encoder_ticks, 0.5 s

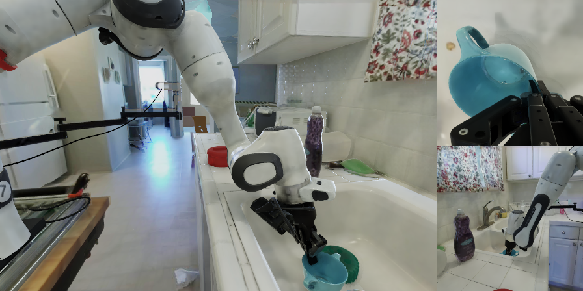R joints 21 60 -18 -101 23 172 -14, 675 -6 84, 24 -16 -96, -7 98 -18, 4. Camera 364 -405 498, 18 95 -25, 98 -19 -1
2289,2728,1845,902,2311,4004,1887,4

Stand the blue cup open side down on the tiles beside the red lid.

2279,2696,1854,892,2311,3966,1877,0
